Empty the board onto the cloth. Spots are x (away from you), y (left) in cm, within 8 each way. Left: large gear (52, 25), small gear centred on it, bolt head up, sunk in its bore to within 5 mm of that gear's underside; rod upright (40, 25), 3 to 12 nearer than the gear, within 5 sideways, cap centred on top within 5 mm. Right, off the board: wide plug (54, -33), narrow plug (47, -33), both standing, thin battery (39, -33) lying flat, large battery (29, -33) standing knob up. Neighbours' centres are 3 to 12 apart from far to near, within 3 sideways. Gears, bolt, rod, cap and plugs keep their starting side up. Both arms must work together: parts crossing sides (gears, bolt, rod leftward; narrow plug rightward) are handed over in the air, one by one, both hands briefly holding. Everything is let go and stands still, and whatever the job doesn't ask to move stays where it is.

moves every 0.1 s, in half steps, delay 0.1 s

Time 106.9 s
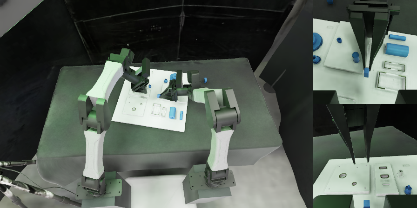C559 R500707387403519513515507599007 L482695388570571500501499400024

R555454525516530501500 L473476486505498488500
R570458532514536501500 L468478490509494482507
R578458536514540501500 L466484494511494479507
R563460528514534501500 L474486493509494480500
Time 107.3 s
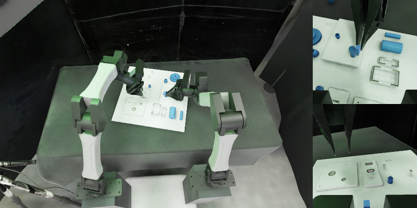C559 R509706389407520530531506595007 L477695383574567501505496400035

R570458530514538501500 L470484500513494479505
R574456534514540499500 L468484500515494477505
R561458527512532499500 L476484499513496481500
R572458530512536499500 L470482498513494479506
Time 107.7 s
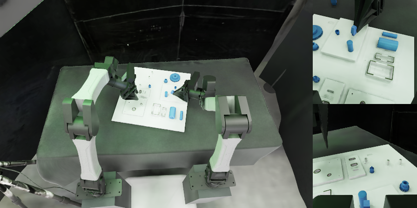C559 R520706392414521546548505587007 L470696381579561505510496401040

R580460531512540499500 L470482498515494477506
R565464522512534499500 L476484495513494481505
R575464524512538499500 L470484496513494481506
R581460529512540499500 L468484496515494479506
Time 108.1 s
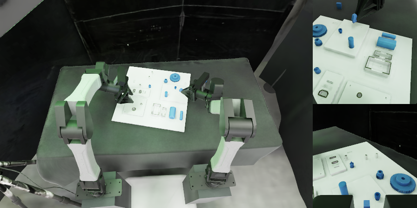C559 R530706394423521561563504578007 L465696379584554510514497401048

R565460524512532499500 L474486497513496481500
R577460526512538499500 L466488492513494481506
R581462525510540499500 L464486492515492479506
R567464520510534499500 L474486493515494483505
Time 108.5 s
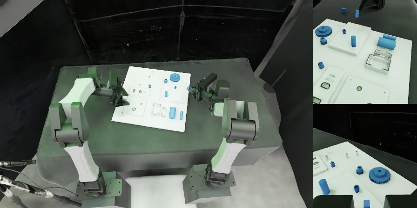C559 R540706397436522573576504565007 L459697376587546515519497402060

R579466522510538499500 L468484492515494481506
R583470523510542497500 L464484494517494479506
R565470518510534499500 L474486495515496483500
R569484520510538497500 L466488490513494481506
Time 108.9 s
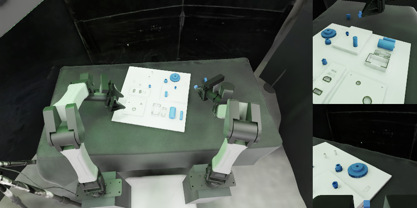C559 R551707399451523584587503550007 L453698373590538521524497403066

R571498520510542497500 L467488486515494481506
R575516520510546497500 L471488486513494481507
R573530518508544498500 L475488487511494485500
R565532518506540500500 L486484491509498488500
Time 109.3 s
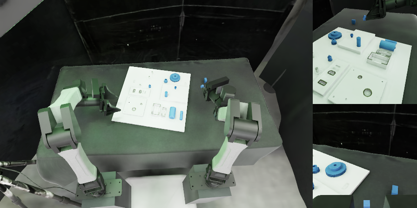C559 R560711401468523592595501532006 L447699372592530527528499404073

R545508515508528498500 L498484496508500492500
R537494516510520499500 L500486496506500494500
R531492516512516497500 L500488498504500496500
R527502512510514499500 L498488500
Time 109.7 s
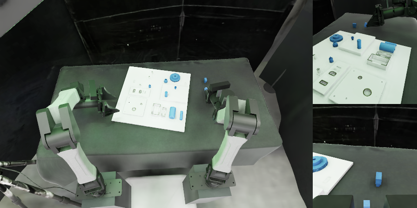C559 R564715402479522595598501522006 L447698371592528527528500404073

R524508507506512498500 L498488500
R520500505506508498500 L498488500
R516494507506506498500 L498490502
R512496509506504498500 L498492502
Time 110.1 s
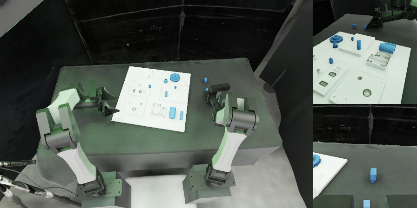C559 R566719402482522596598500518006 L447697371592527527528501404073

R512502507506504500500 L500494502
R510502505
R508498504
R508502502
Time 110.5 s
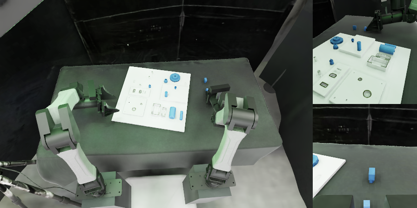C559 R566720403483520596599500517006 L447697371593526527528501404073

R508502502
R508500500
R508500500
R508502500
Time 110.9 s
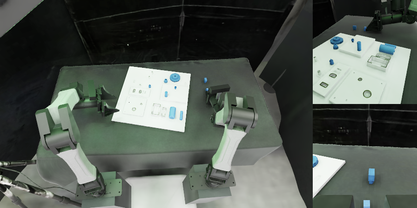C559 R566720403483519597599500517006 L447697371593526527528501404073

R508500500
R508500500
R506500500
hold
hold
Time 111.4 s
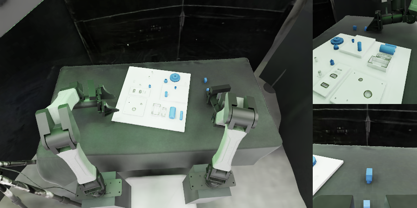C559 R567720403484519597599500516006 L447697371593526527528502404073

hold
R498502500498498500519
R498502500498498500519
R500500500500500500513
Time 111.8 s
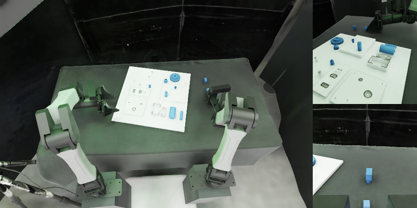C559 R567720403484520597599500516028 L447696371593526527528502404073

hold
R500496502
R500496502
R500496502
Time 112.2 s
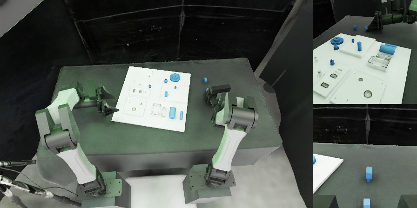C559 R567720403484520597599500516024 L447696371593526527528502404073

R500496502
R500484500
R498474496502498500500
R499460484500498498500
R499446474
R481430479492492498500
R460428492482486495500
R433434510468478492508
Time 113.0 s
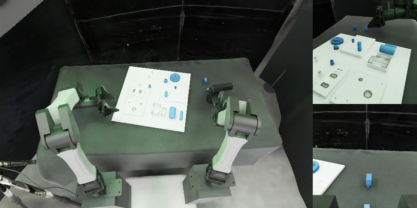C559 R567711401484521596599500516024 L447696371593526527528502404073

R414438525459474490508
R406470525453474489510
R413504513447480487500
R432534496449486487500
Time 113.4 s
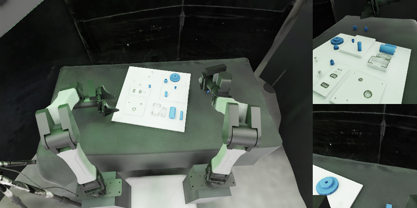C559 R552696410472532590595498530036 L447696371593526527528502404073

R436548496451486487505
R436552502451486485505
R438544507457486486500
R440532507463486486505
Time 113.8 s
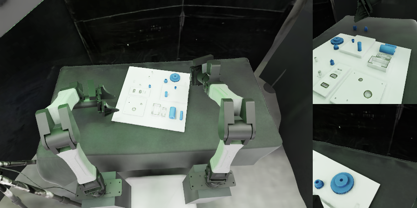C559 R541700414468551580593500537041 L447696371593526527528502404073

R448526503469486486505
R460526502473488486500
R466526498477490487500
R472522494481492489500
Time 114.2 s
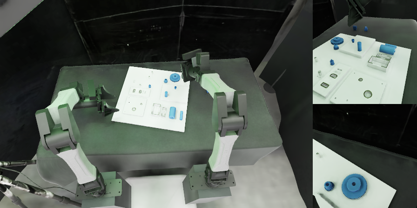C559 R534702417466561571590500543046 L447696371593526527528502404073

R478516493484494491500
R482512495488494491500
R484508499490494493500
R482508503490494493500
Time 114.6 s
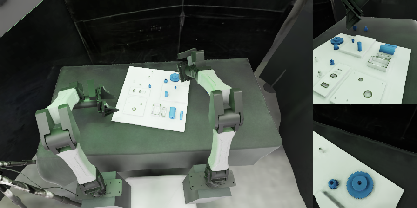C559 R531704417467566567590501544046 L447696371593526527528502404073

R480506503490492493500
R478506503492492494500
R482506497492492494500
R488506495494494494500
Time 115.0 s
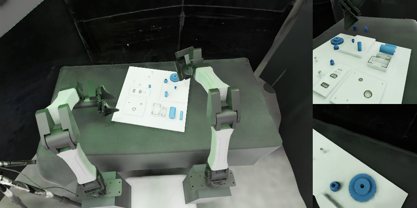C559 R528704418466569564589501546046 L447696371593526527528502404073

R492504496496496496500
R496504496
R494502498
R494502498
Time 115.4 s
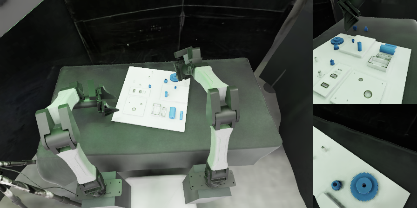C559 R528705418466570563589501546046 L447696371593526527528502404073

R494500500
R496500500
hold
hold
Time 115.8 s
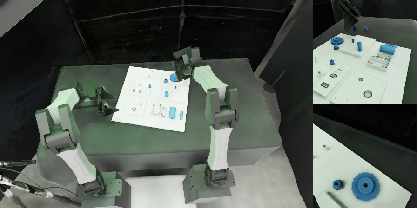C559 R528705417466571562588500548046 L447696371593526527528502404073

hold
hold
R493508516
R484516529
R476526543
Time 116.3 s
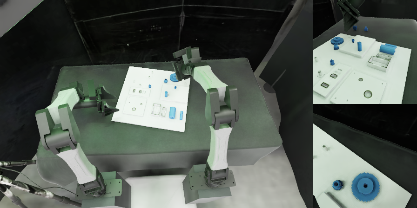C559 R527705420466570563588499548046 L447696371593526527528502404073

R472530538
R478524527
R485520519
R491516518
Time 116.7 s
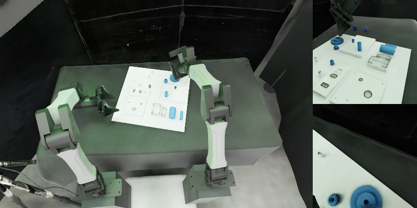C559 R523711425466571562587499549046 L447696371593526527528502404073

R491516520
R491518514
R491518510
R492516508
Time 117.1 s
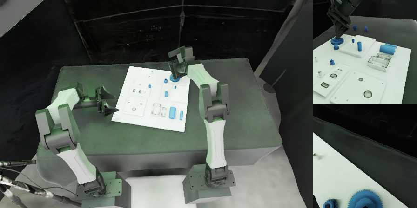C559 R523714427467572561587499549046 L447696371593526527528502404073

R493512510
R493510514
R493508514
R493504514504502504500
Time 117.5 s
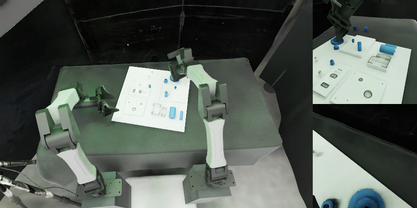C559 R522716427467573560587499549046 L447696371593526527528502404073

R493498512504502504500
R493496512506502504500
R493494512506502504500
R493494512506502504500
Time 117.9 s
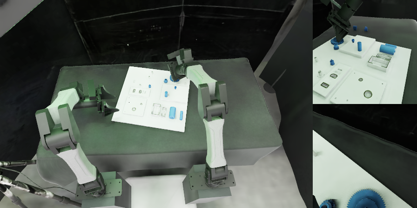C559 R522717427467572561587499549046 L447696371593526527528502404073

R494496508
R496498504
hold
hold
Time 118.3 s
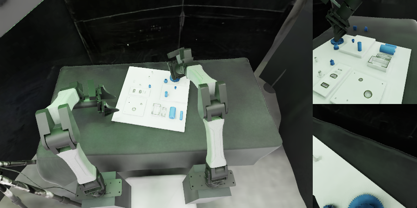C559 R522716429466570563588499548046 L447696371593526527528502404073

R500504496
R500506496
R500504496
R500506496
R500506496
R500504496
R500504496
R500504496498500500494
R500504496498500500494
R500504496498500500488
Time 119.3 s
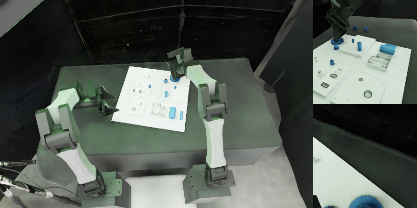C559 R521716429466570563588499548036 L447696371593526527528502404073

R500504496498500500488
R500504496498500500494
R500504496498500500488
R500504496498500500494
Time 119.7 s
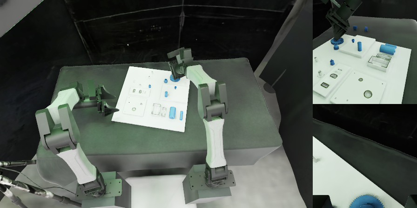C559 R521716429466570563588499548031 L447696371593526527528502404073

R500502498498500500494
R502502498498500498488
R502502498498500498494
R502504498498500500494
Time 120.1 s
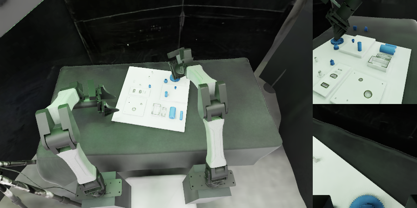C559 R521716429466570563588500548029 L447696371593526527528502404073

R502502498498500500494
R502502498498500498504
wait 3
R502480498 L509500515500506500500
R502460498 L520500531500510500500
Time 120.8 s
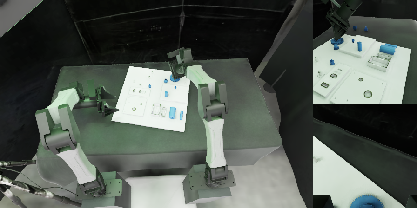C559 R521716428466571562588500548030 L447696371593526527528502404073

R496440498500498500500 L527502548500514498500
R492420502506496500500 L535514548494518498500
R474416495510484503500 L536524542488518497500
R457418482512472503500 L534522538488516497500
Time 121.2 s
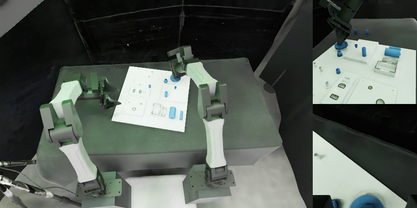C559 R521712426466574558587501549030 L451693382594526521520507402073

R438418466512458503500 L539522524488512497500
R424406460516450505500 L543524512488508497500
R420394459520446507500 L548528503486506497500
R420390459522444509500 L548528505488502497500
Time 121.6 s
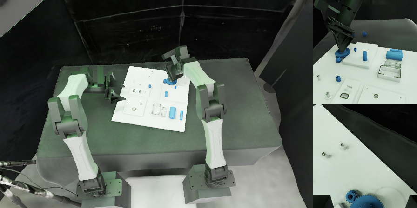C559 R512711418456577546576504565030 L458693385595526515514506401073

R422392460522444509500 L538530504490500497500
R424398460522444509500 L528530502490498499500
R422406458522444509500 L514514505
R420414455522444509500 L504506504
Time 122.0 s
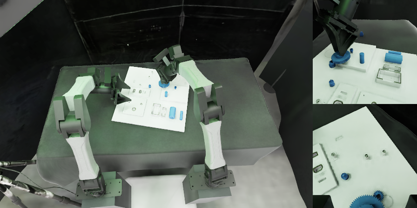C559 R501706409444576533556506583030 L463697386596526513513502401073

R420420453520444509500
R420426453519444511500 L500504496
R420434453519446511500 L500504494
R423448452517446511500 L500504494
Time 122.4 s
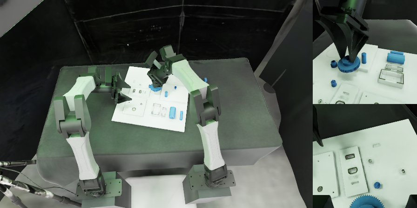C559 R490702400436575517532506594030 L463697387595526514514502401073

R425458452515446511500 L500504494
R430462458513450511500 L500504496
R445472473512460509500 L500502498
R455482477510466509500
